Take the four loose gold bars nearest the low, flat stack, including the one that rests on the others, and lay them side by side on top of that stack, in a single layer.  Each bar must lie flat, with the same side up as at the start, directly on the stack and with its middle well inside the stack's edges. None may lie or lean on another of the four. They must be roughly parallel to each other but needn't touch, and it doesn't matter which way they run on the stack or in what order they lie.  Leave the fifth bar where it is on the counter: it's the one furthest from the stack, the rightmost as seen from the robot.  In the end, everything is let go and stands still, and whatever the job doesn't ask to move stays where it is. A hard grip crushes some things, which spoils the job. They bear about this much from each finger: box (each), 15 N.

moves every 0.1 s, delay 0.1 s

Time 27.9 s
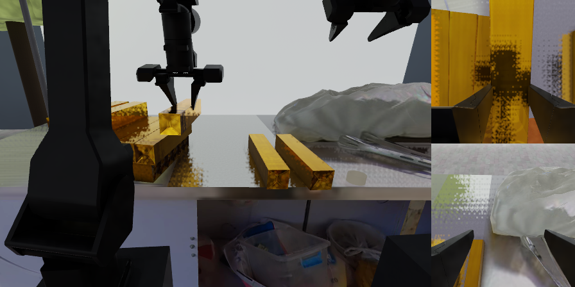C519 R577487392498564577600500503086 L476525389503598518599500487037

L448499503501506501500
L453499501501505501500
L461499499501504501500
L471499498501503500500
L483500498
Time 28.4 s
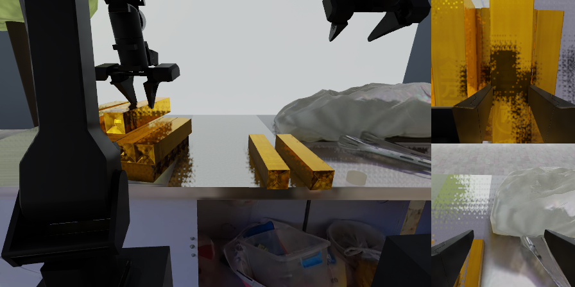C519 R577487392498564577600500503086 L454524389504598520598500479037

L493500499
hold
hold
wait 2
L501505500
L501511501501501500500
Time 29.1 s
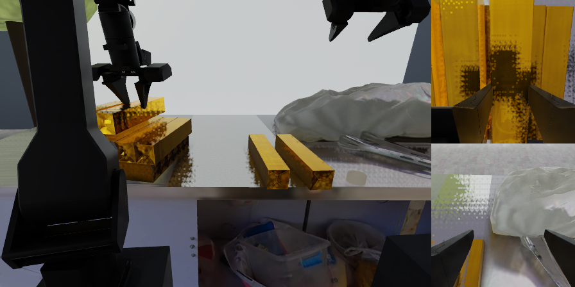C519 R577487392498564577600500503086 L453525389505598520598500478037

L500510501
L500506501
L500503500500500501514
L500501499500500501512
L500500500500500500506
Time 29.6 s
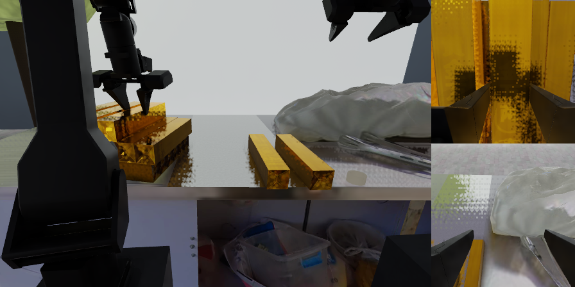C519 R577487392498564577600500503086 L453528389505598520597500477052

hold
hold
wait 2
L500494499
L500488499
L500485500
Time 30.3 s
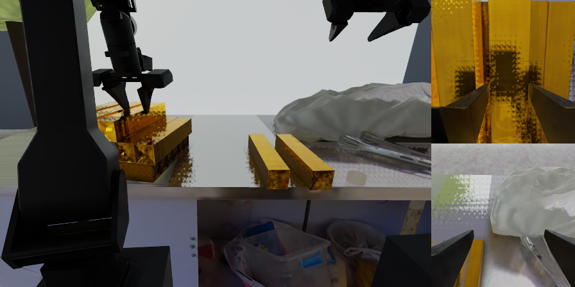C519 R577487392498564577600500503086 L453526389505598520597500477046

L500485500
L500485499500500500511
L500485499500500500511
L500485500500500500505
L500485500
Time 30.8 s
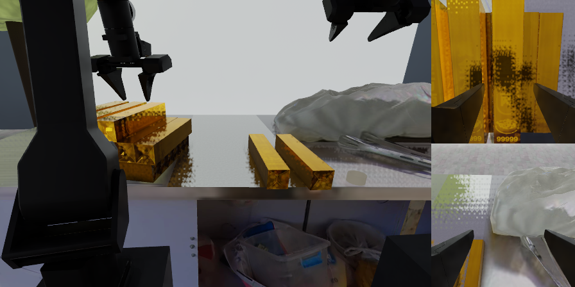C519 R577487392498564577600500503086 L453518389505598521597500477058

L500490500
L500496500
hold
hold
hold
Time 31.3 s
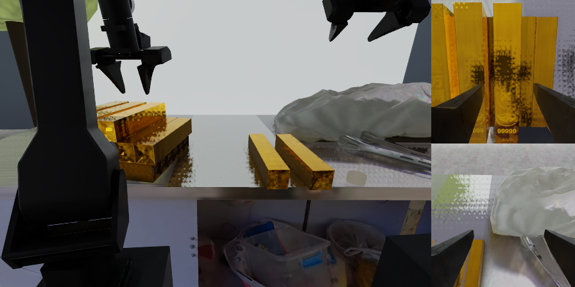C519 R577487392498564577600500503086 L453516389505598520597500477058

L502501501
L510503503500499500500
L520506507500498501500
L531510509500497501500
L540512510500496501500
L548514509500495500500
L556515507501495500500
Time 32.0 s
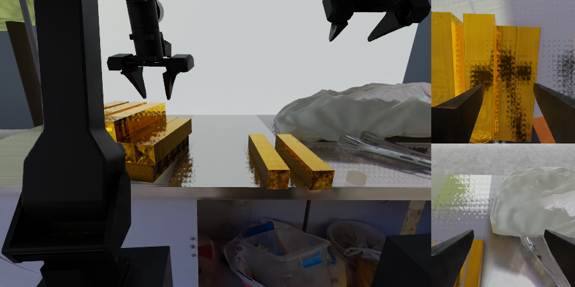C519 R577487392498564577600500503086 L467520393502598520598502481058

L561516503502495500500
L565517499503494500500
L566518494503494500500
L566517489504494499500
L564516485504495498500
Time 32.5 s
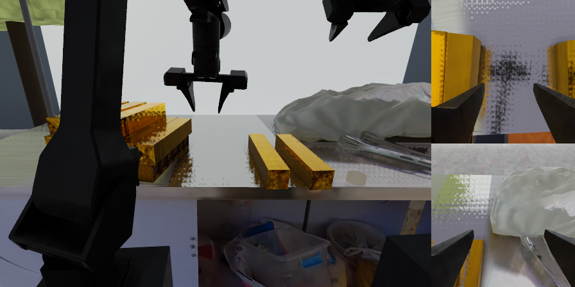C519 R577487392498564577600500503086 L502529391498597525600504492058

L559514482505495497500
L552513480504495497500
L546511480504496497500
L537510481503497498500
L526508485502497498500
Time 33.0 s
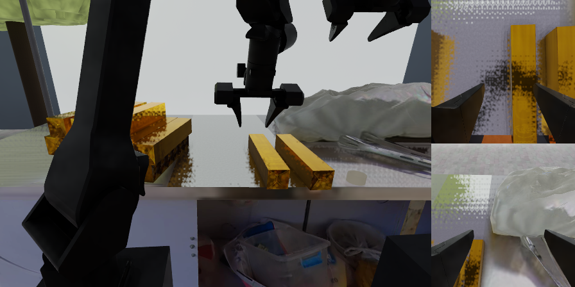C519 R577487392498564577600500503086 L526536382500595533600501499058

L516504491
L506501497
hold
hold
hold
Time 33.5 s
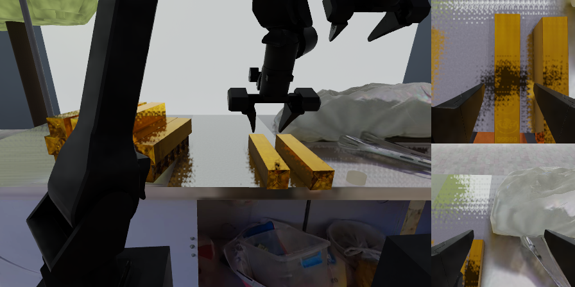C519 R577487392498564577600500503086 L530537379500594533600500501058

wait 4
L500506500
L500512501
L499516500
L500511500
L500511500
L500513501
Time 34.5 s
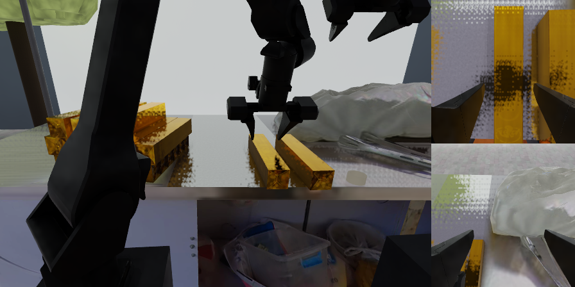C519 R577487392498564577600500503086 L530542379500594534600500501058

L500516500
L500516500
L500514500
L500511500501500500495
L500508500501500500495
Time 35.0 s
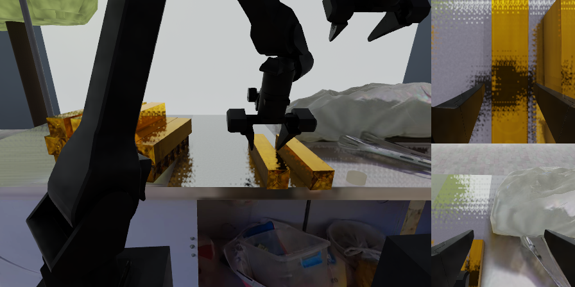C519 R577487392498564577600500503086 L530549380500594534600500501053

L500505500500500500495
L500502500500500500495
L500500499500500501495
L500501499499500501495
L499500500500500500495
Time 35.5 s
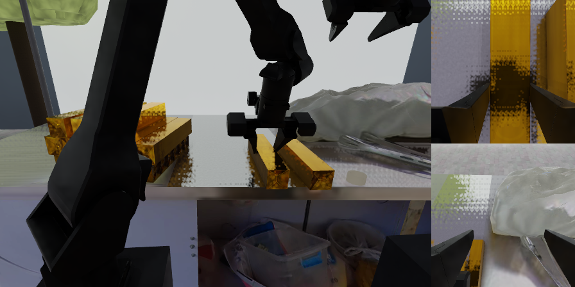C519 R577487392498564577600500503086 L530550379499594534600501501042

L500500500500500500495
L500500499500500500495
L500500500500500500495
L500500500500500500495
L500501499500500500495
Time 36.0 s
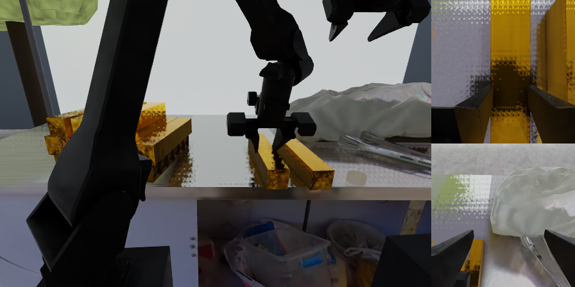C519 R577487392498564577600500503086 L530550379500594534600500501035

L500500500500500500495
L499500500500500500495
L499494500500500500508
L500488499
L501484500
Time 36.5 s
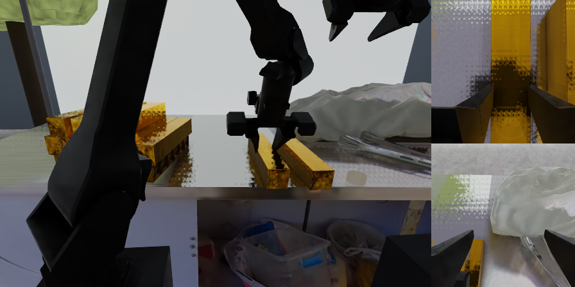C519 R577487392498564577600500503086 L530548379499594534600501501034

L500484500
L500489500
L500490500
L500487501
L500484501
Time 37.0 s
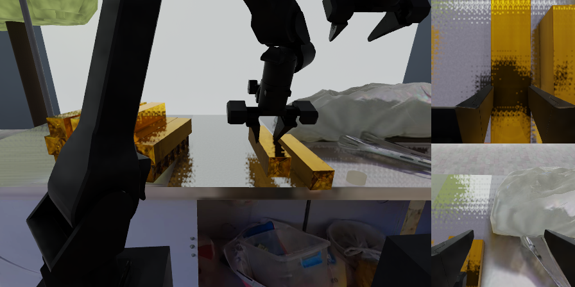C519 R577487392498564577600500503086 L530542379499594534600500501034

L500484500
L500489500
L500495500
hold
hold
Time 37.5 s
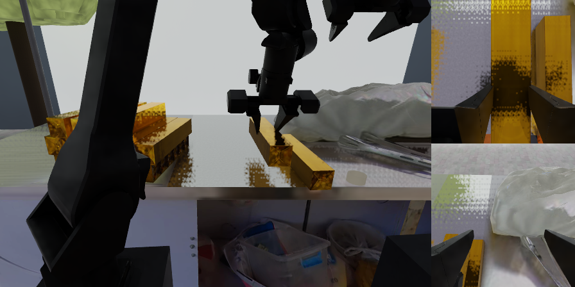C519 R577487392498564577600500503086 L530538379499594534600500501035

hold
L497498502
L488496506499501500500
L474493512498502501500
L462490516498504501500
L452487517498505501500
L444486515498505500500
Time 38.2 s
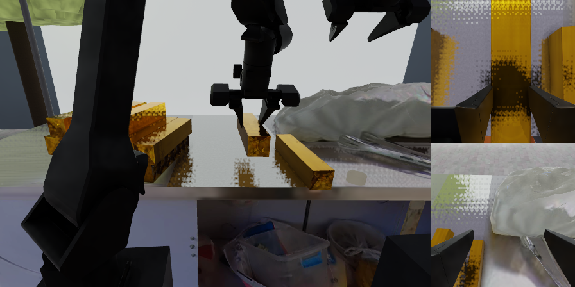C519 R577487392498564577600500503086 L516534385501595531600501496035

L438484513499506500500
L436483509500507500500
L436483504500507500500
L438484499501507500500
L444484496502506500500
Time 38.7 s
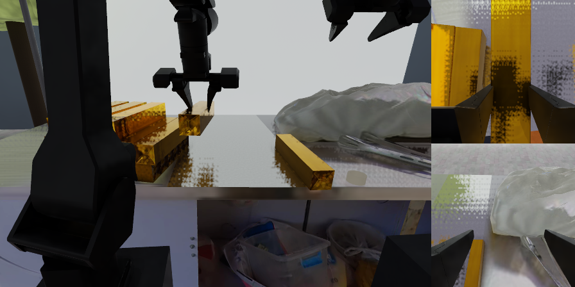C519 R577487392498564577600500503086 L485525389505595530599499486035

L452486494503506501500
L461489492502505501500
L471492493502503501500
L482495495
L493498498
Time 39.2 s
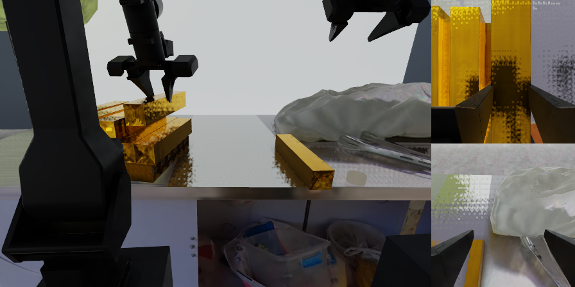C519 R577487392498564577600500503086 L467520387507594533598500479035

hold
hold
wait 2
L500506501
L501512501500501500500
L501516501
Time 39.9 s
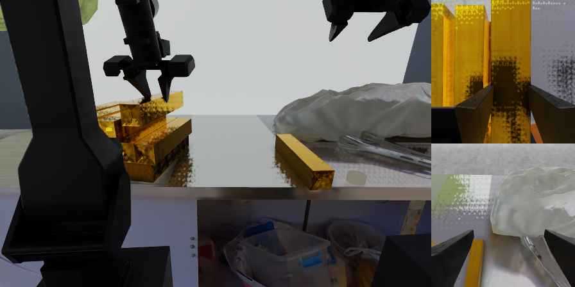C519 R577487392498564577600500503086 L467521386507594533598500479035

L501515500
L500513500
L500512501
L500510501
L500508500
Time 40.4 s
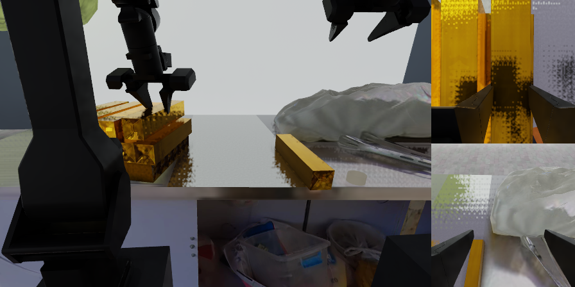C519 R577487392498564577600500503086 L467527387508594533598500478035

L500504500501500500514
L500502500501500500514
L500500500500500500508
hold
hold
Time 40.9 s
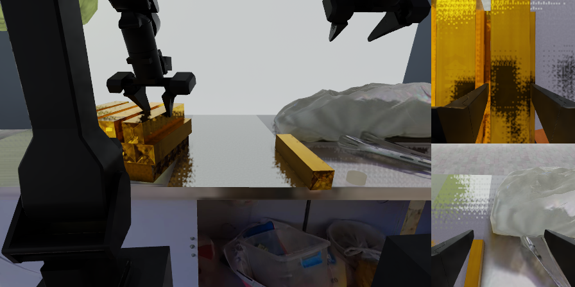C519 R577487392498564577600500503086 L467529387508594533598500478047

hold
hold
L500494499
L500488500
L500484500
L500485499
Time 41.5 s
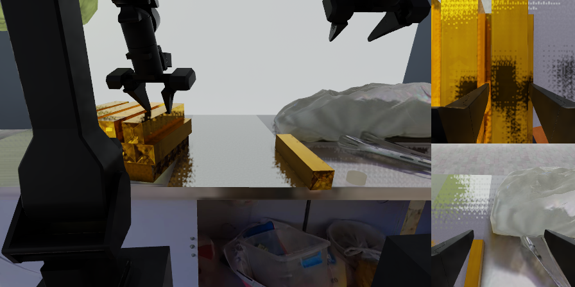C519 R577487392498564577600500503086 L467525387508594533598500478047

L500485500501500500509
L500485500501500500509
L500485500500500500535
L500485499500500500530
L500491499500500500518
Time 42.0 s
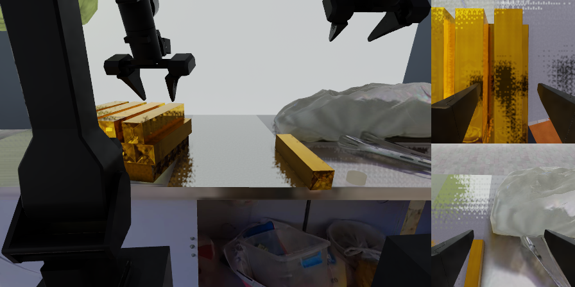C519 R577487392498564577600500503086 L467518387508594533598500478088

L500497500
hold
hold
hold
L500486498502500500500
L500459492505500499500
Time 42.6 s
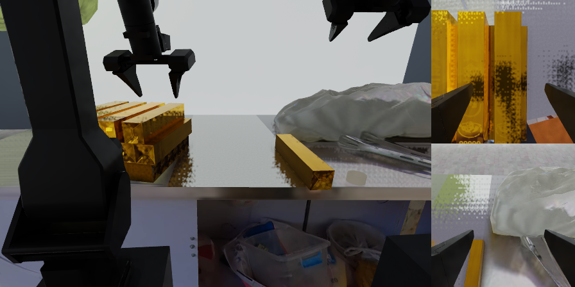C519 R577487392498564577600500503086 L467516386508594534598500478086

L501438484507500498500
L502447482506500499500
L501475490
L500495498
hold
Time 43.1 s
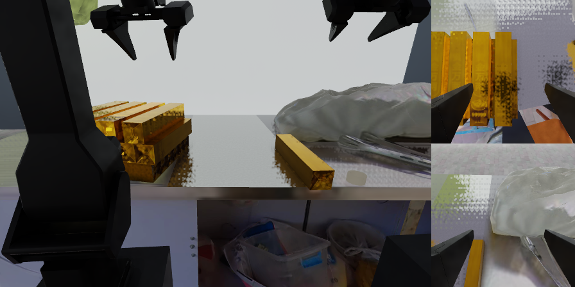C519 R577487392498564577600500503086 L468497381509591541598500478086

hold
hold
hold
hold
hold
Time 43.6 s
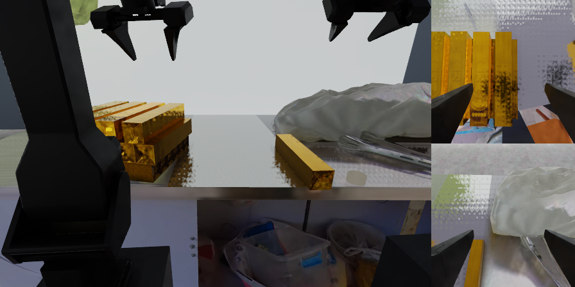C519 R577487392498564577600500503086 L468497381509591541598500478086

hold
hold
hold
hold
hold
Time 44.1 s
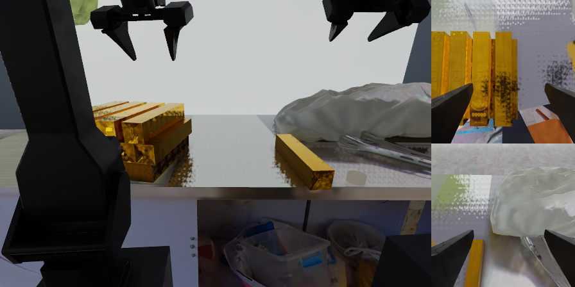C519 R577487392498564577600500503086 L468497381509591541598500478086

hold
hold
hold
hold
hold
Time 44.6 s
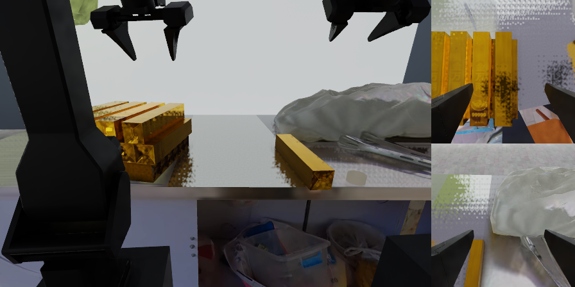C519 R577487392498564577600500503086 L468497381509591541598500478086

done
